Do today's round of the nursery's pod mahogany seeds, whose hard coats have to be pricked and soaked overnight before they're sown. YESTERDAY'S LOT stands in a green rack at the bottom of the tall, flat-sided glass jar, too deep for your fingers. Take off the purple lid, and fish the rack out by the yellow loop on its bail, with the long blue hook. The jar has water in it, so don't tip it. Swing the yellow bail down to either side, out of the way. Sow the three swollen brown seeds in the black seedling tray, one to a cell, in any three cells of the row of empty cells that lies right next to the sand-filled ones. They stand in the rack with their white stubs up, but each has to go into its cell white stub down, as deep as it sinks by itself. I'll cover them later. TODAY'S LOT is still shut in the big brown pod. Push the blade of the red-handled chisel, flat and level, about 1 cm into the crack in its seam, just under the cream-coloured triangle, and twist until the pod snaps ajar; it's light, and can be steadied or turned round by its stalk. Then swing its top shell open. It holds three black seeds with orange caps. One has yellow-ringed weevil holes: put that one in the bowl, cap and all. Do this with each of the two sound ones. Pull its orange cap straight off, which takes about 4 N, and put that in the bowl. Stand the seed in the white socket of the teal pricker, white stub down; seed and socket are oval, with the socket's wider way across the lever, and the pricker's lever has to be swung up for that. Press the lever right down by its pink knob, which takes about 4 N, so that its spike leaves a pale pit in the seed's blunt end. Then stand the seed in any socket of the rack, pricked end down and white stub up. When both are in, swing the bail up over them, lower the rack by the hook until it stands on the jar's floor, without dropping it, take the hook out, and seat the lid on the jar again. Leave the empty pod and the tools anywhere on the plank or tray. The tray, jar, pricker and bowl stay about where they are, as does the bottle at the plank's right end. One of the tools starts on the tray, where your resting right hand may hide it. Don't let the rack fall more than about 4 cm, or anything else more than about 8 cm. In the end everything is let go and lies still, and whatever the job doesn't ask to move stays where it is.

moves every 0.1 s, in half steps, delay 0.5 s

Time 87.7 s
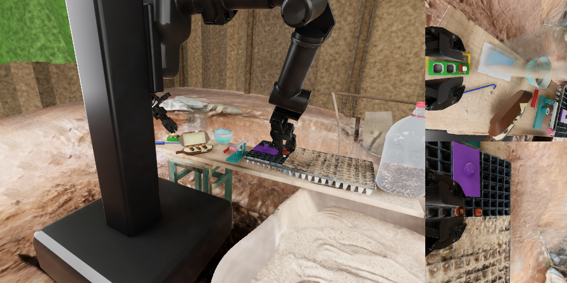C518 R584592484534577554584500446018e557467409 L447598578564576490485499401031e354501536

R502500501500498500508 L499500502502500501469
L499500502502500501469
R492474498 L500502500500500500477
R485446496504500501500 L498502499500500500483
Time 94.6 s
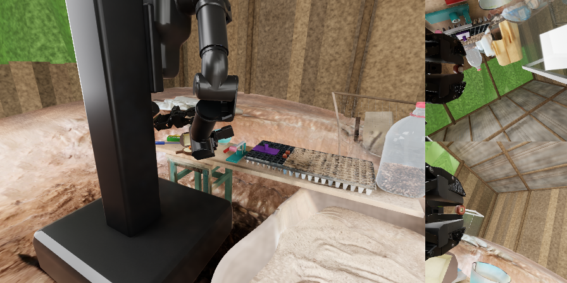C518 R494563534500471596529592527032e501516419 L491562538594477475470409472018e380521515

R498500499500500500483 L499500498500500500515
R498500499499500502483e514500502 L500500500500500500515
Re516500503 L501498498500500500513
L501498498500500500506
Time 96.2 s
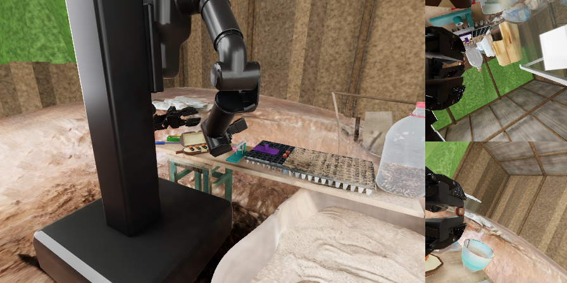C518 R508567524497495600545589506018e516506408 L485563539594477474470409472031e377520517

R543508467483502487490
R548514462477502485490
R545512467481502488490
R542510469482502489490e528464489
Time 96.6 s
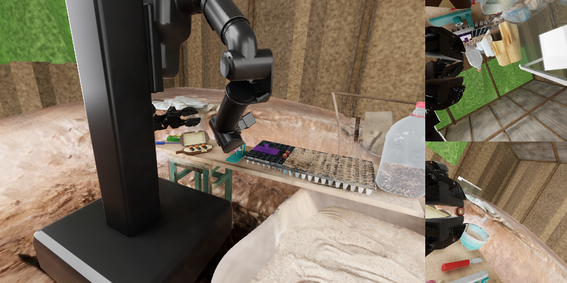C518 R518571517498511599555583492018e523498402 L485564539594477475470409472031e376520517

R549516460477502485490e532456489
R545512465481502486490
R543510467481502488490
R549514460477502485490
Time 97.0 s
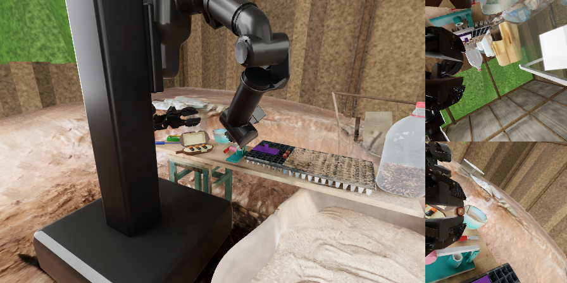C518 R528573511501524597563575481018e531490399 L485564539594477475470409472031e376520517

R543510467483500487490
R541512466482502489490
R550516458477502485490
R543510467481502488490
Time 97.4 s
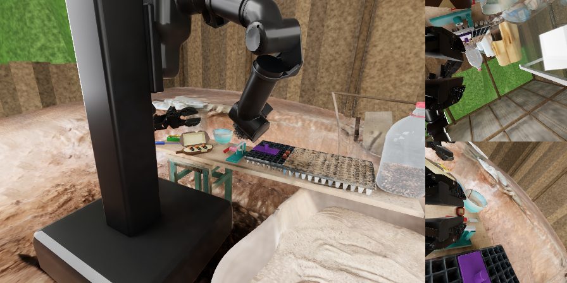C518 R537576504505538592570564470019e538482398 L485564539594477475470409472031e376520517

R541510466481502488490
R549516460477502485490
R543512467481502486490e524472511
R543512467481502488490
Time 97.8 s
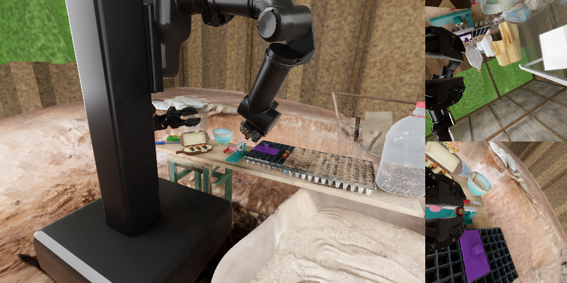C518 R547579496511551586577550461019e545475399 L485564539594477475470409472031e376520517

R550516458477502485490
R543512467481502488490
R539514465481502488490
R542514464481502488490
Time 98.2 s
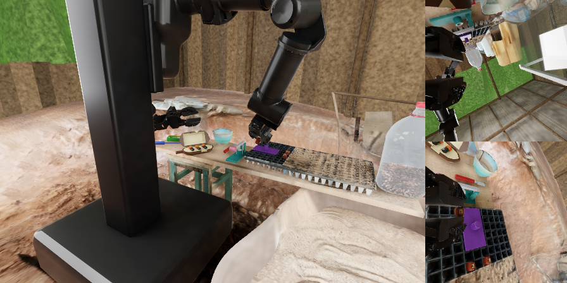C518 R557581490517560578582536454019e551468403 L485564539594477475470409472031e376520517

R539512467482502489490
R526510474488502492490
R521508479489502495490
R521508477489502495490
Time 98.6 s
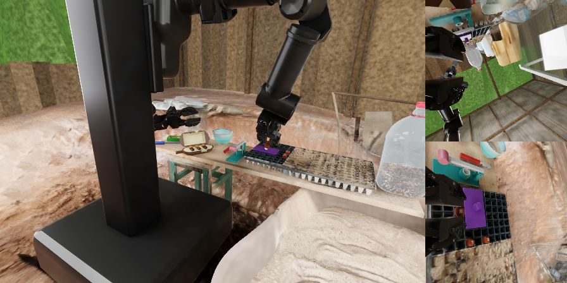C518 R565584484524568569584522450019e556464406 L485564539594477475470409472031e376520517

R518508480491502495490
R516508482493502496490
R515506484493502496490
R515504485495502496490
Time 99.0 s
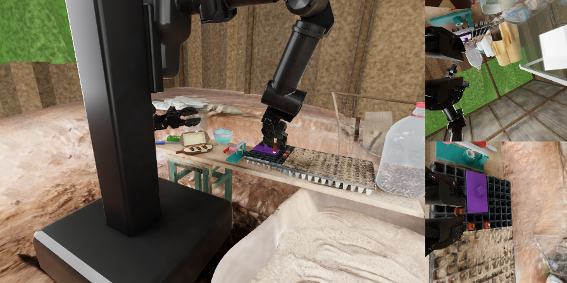C518 R572586479530573561585509448019e560461410 L485564539594477475470409472031e376520517

R512506487494502498490
R513506485492502498490
R510504488
R505502491
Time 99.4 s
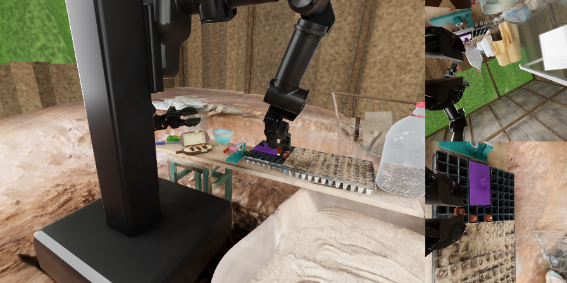C518 R575587476532575558585504447019e561460412 L485564539594477475470409472031e376520517

R503502490
R502502492
R502502494
R502502494
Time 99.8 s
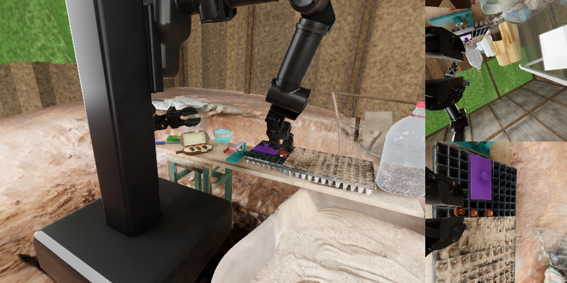C518 R577587475534576555585500447019e562459413 L485564539594477475470409472031e376520517

R502502494
R501500496
hold
hold
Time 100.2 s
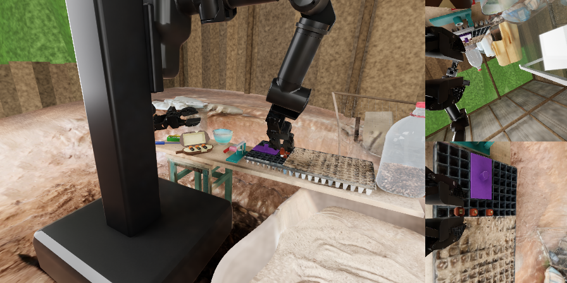C518 R577587475534576555585500447019e563459414 L485564539594477475470409472031e376520517

hold
hold
hold
R502516501 L512516487515498506469
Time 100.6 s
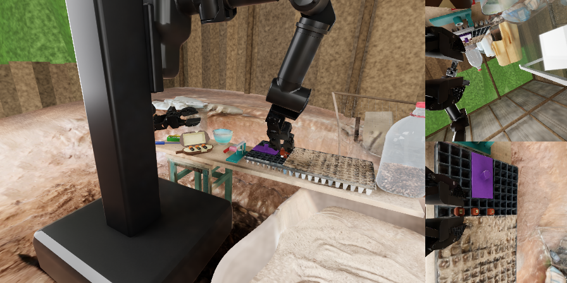C518 R577588474534577554585500447019e562459413 L485564539594477475470409472031e376520517

R501534502 L525532472529496515469
R504536501 L533534459533496516477
R507528504 L533530458533496514494
R505528504 L533532459533494514500
R502530501 L532532461533494514500
R502518501501500498514 L533532459532496513500
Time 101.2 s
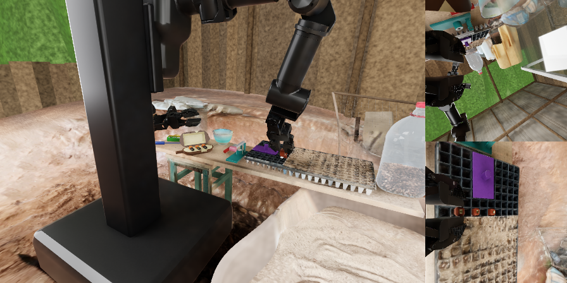C518 R577591473534577554585500447019e559462410 L487567537596485474476411462005e376519515

R501506498501500498510 L534532460533496514500
R499502498500500500508 L534532460533494514500
L534530460533494514500
R493478496 L533532459533496514500e506500485
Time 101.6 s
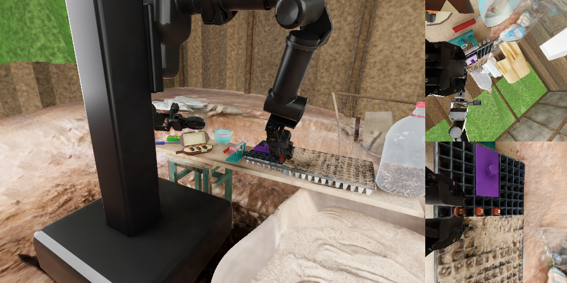C518 R578596474534577554585500447019e553469405 L492574531597500476486419442000e375519509

R486454492 L534530460533496514500e509502490
R458462507500498500517 L533532459533498514500
R432484520499498502517 L532532461532496513500
R447496516501500504513 L522518473519498507500
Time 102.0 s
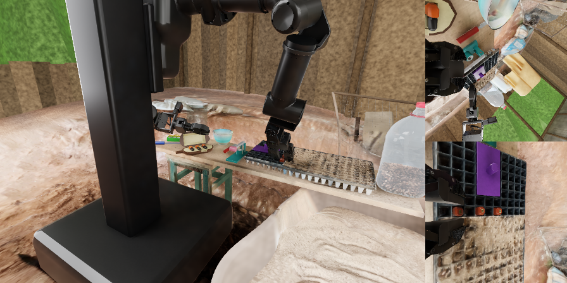C518 R578598474535576555585499447027e553470404 L499583523597519484499438422000e376519503

R451500517501500502505 L517514476515498506500
R443500525 L520522483522496510500e511504505
R431498530 L525520472523496509500e514506508
R434496533 L525518472523498509500
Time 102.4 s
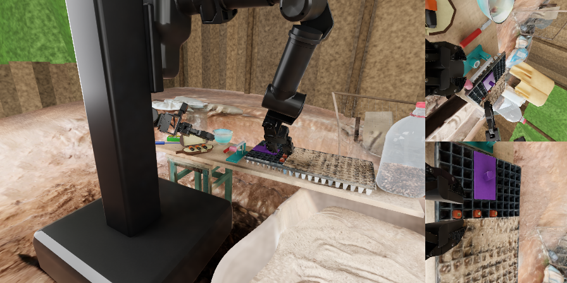C518 R574591475536576555585498447035e556465406 L505589517595531492507457410000e378519500

R432498533 L524524474524498511500
R433498531 L526520474523498509500
R433498531 L524520476523498509500e528508504
R432496533499500502500 L525522478524496511500e531508509
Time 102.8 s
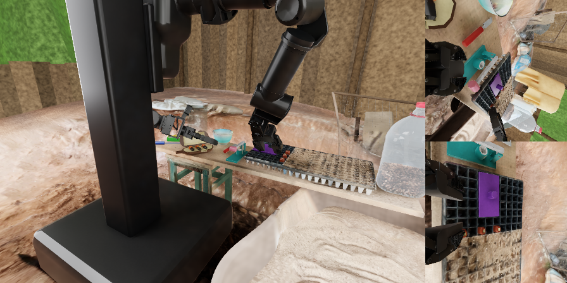C518 R561591479535576555585499447043e552469403 L509594512592538501513472405000e381520498

R435496531 L526520476522498510500
R434496533e456536485 L518508482512500503500
R437498530e454536487 L508500494
R447498524 L503498505e500504523
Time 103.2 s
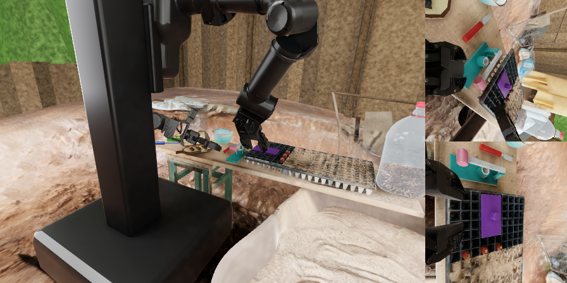C518 R550591484535576555585499447043e547474401 L512599508590543509516487402000e385521497

R462496522 L503498505e500504527
R466498517 L503498503
R473498515 L504498501
R476500512
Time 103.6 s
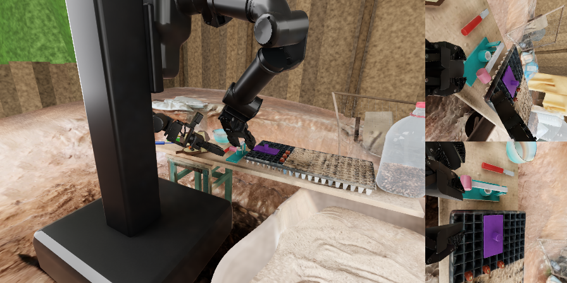C518 R535590490535577554585499447043e540481399 L515602504587547515518499402000e390522498

R481498509 Le500504523
R483498508 Le500504527
R485498508
R483500508
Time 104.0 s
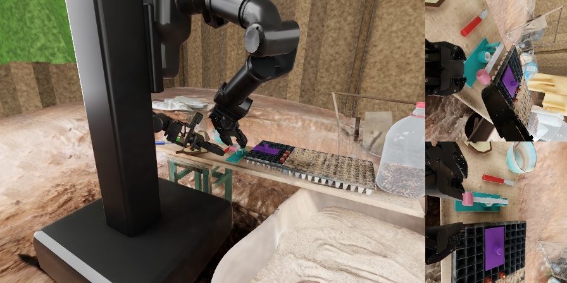C518 R529590494535576554585499447043e535486398 L516602504587546516518500402000e390523500

R483498508
R488498505
R495498503 Le501502519
Le499502518
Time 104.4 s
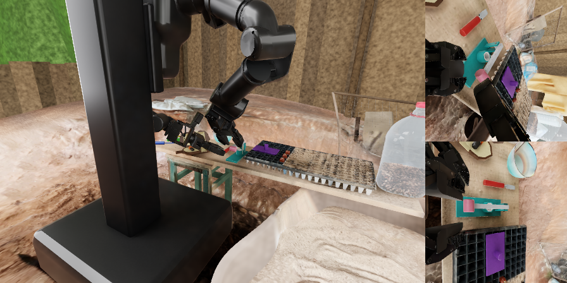C518 R526590495535576554585499447043e533488399 L516602504587546516518500402000e390523502

hold
hold
hold
L523512507
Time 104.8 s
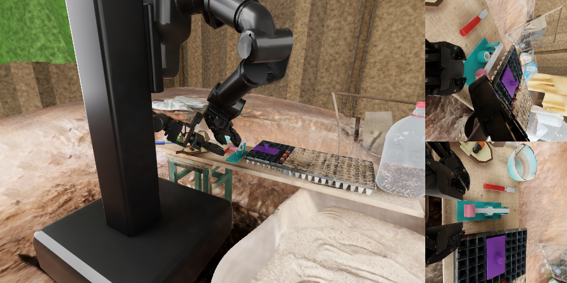C518 R524590496535576554585499447043e532489399 L516602504587546516518500402000e390523503

L547524511
L543516510
L521510506
L503514503e515502519
L503512503e515502521
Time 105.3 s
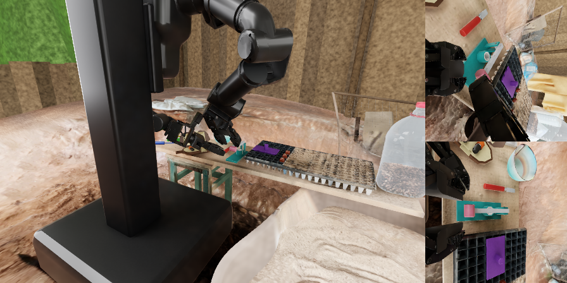C518 R524590496535576554585500447043e532489399 L517603504587547516518500402000e392523505

R506516514 L501512502501502502500
R513532527 L493516504
R519534528 L486522506
R519530522 L481528507502500507500
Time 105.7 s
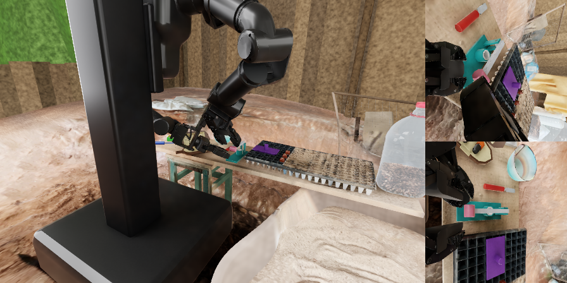C518 R524590496535576554585500447043e531490399 L522607506587547516518499402000e399524505

R515528519 L477532508502500509500
R514528517 L473536509501498511500
R510518509 L473536509501498511500e499500518
R505506504 L474536509501500511500e499500518
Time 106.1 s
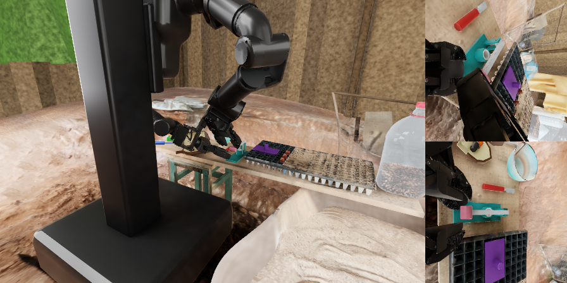C518 R525594500535576555585500447043e530493401 L523607506588545515517500402000e401524507

R500502500499500502460 L474536509503502511500
R500500500499500502460 L474536509503500511500
R502500501500500500466 L473536509503500511500
R501500502500500500471 L473536509501500511500
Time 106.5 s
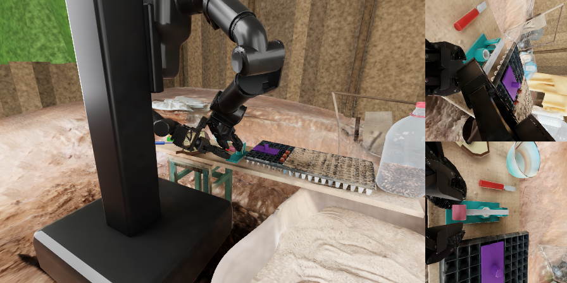C518 R527598503535576555585500447043e528497403 L523607506588545516518499402000e401524507

R504480509505500497471 L474536509501498511500
R508458517509500496471 L474536509501498511500
R510442524512500495490 L474536509501498511500e500500521
R513438527512500493490 L474536509501500511500e500500523
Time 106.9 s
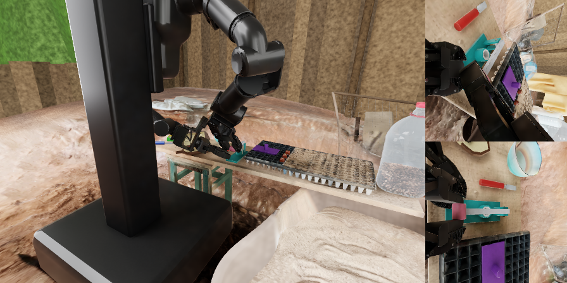C518 R528599503535577554584500446030e528497404 L523607506588545515517500402000e401524509

R516438532514500494490 L473534509503502511500
R519436535514500494490 L472536511503500511500
R522438540512502493490e504492495 L473536509501500511500
R525438545512502495490e504496499 L473536509501500511500
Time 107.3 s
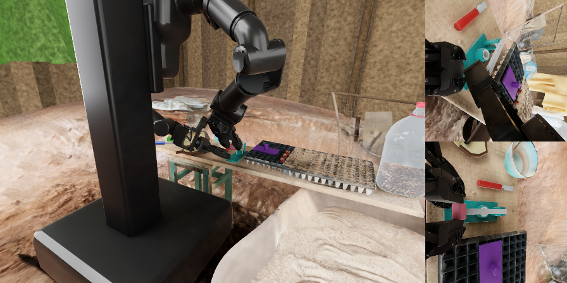C518 R528596504535575555585500447030e529496403 L523607506588545516518499402000e401524509

R529440550509502496490 L472536511501498511500
R534440556509500496490 L473536509501498511500
R540440564510500495490 L473536509501498511500e500500515
R545442567510502495490 L473536509501500511500e501500517
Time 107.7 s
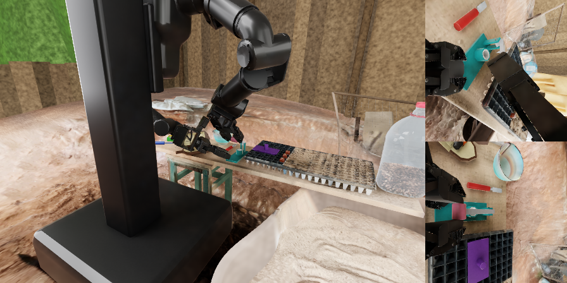C518 R530587507537571559585499447030e532493402 L523607506588545515517500402000e402524511

R536454554509502496490 L472536504504502509500
R527466537509502496490 L470536502502502509500
R519476522507500496490 L471536500501500511500
R517478520507500496490 L471536500501500511500
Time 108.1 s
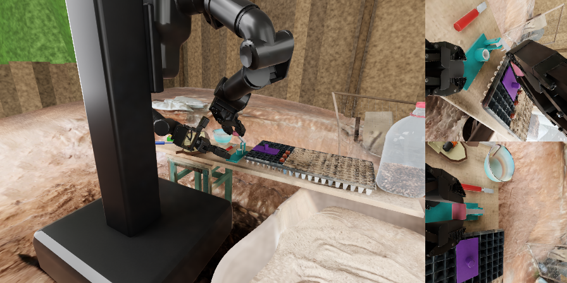C518 R532581511538571559585499447030e534492403 L523607506588545516518500402000e402524511

R517478520507502496515 L471536500501500511500
R517478520507502496515 L471536500501502511500
R508482507507502496514 L485516496500502506500
R488504478500500500507 L498498491499502504500
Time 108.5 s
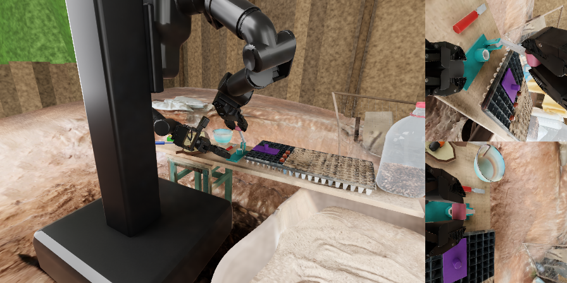C518 R535577517538570560585500447030e536493405 L523607507588545516518500402000e403524513

R484508477 L496500491
R484506477 L492488491
R483506472 L488476497
R486508475 L492480498
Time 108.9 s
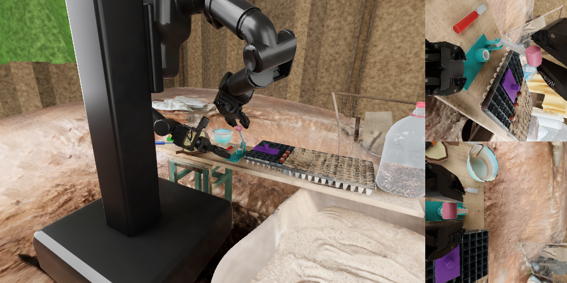C518 R538573519540567563584500446042e536493405 L523607507588545516518500402000e402524513

R493506488 L488486497
L481488494
L481488494
L485490494e487498517
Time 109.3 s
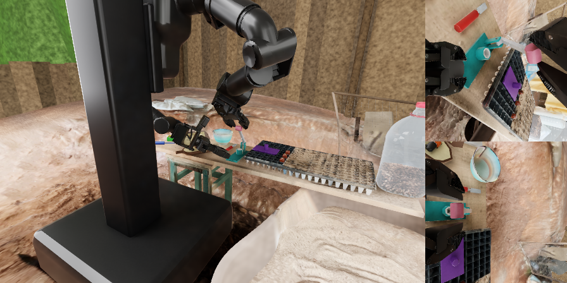C518 R535574515540567563584500446044e535492403 L522605506587547516517500402000e400524514

L487490494e489498518
L488488497
L488490499
L490492499
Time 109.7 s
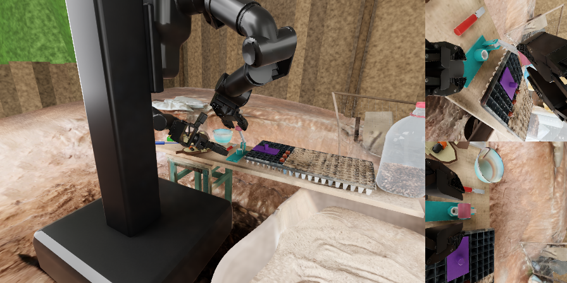C518 R534575514540567562585500447044e535491402 L519602506587547516517500402000e395524516

L492496498
L497498497
hold
hold
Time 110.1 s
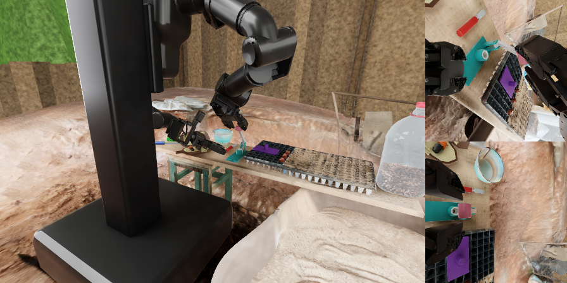C518 R534575513540567562584500447044e535491402 L517600505587547516517500402000e393523518

hold
hold
hold
hold
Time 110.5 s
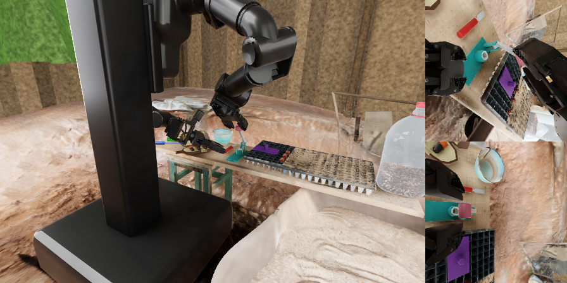C518 R534575513540568562584500447044e535491402 L516599505587547515517500402000e391523519

hold
L487498509504510509524
L472496517509522519524
L469490528515526521521
L471488527515528521509
L471490523513528520500
L472488525513526520500
L470490525512528522500
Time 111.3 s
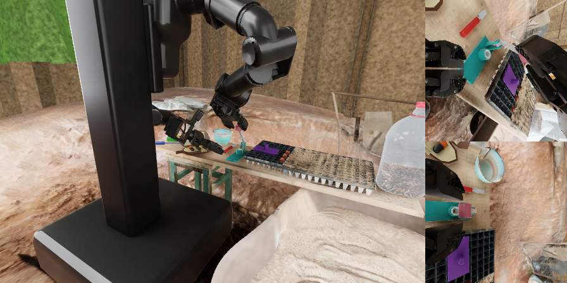C518 R534575513540568562584500447044e535491402 L514600505585552512512502401009e390522522

L472488525512528522500
L473490528515526521500
L472490525513528520500
L470490525512528522500
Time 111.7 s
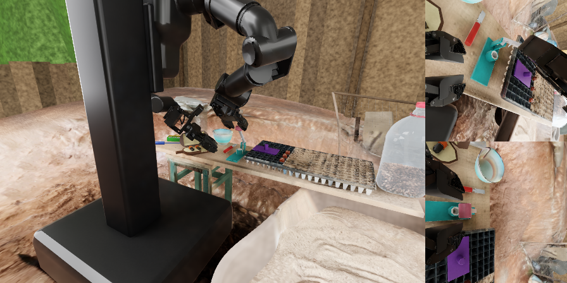C518 R534575513540568562585500447044e535491402 L505599510575566500489513402023e386518536

L473490530515526521500e526480541
L474490526513528520500e531480538
L472490523513528520500
L476488526515528521500
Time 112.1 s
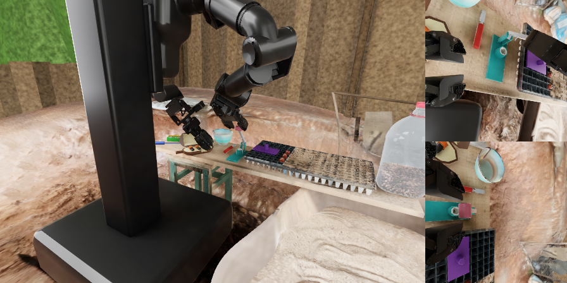C518 R534575513540568562585500447044e535491402 L499598513564577493469517406023e388515545

L474488524515528521500
L476488526515528521500
L473490528515528521500
L476490526515528521500
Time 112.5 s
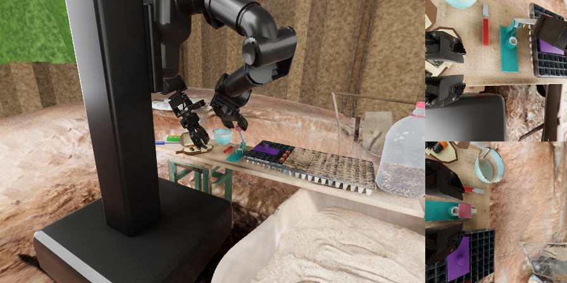C518 R534575513540568562585500447044e535491402 L492597518548587489449517416023e393510554

L474492526514528523500
L476492524513526520500
L480494525512522516500
L481496522509518513500
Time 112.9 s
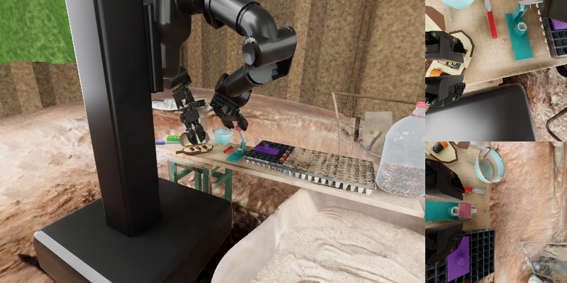C518 R534575513540568562585500447044e535491402 L485596522530595489431514429023e403504563

L492498512506510508500
L495498511505508506500
L491498508504510507500
L490496512506510508500
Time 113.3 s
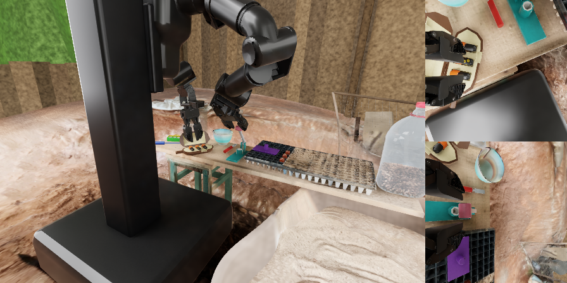C518 R534575513540568562585500447044e535491402 L479594526514599493417508445023e413497569

L491496510506510508500
L489498509506510508500
L493498508505508506500
L498498506
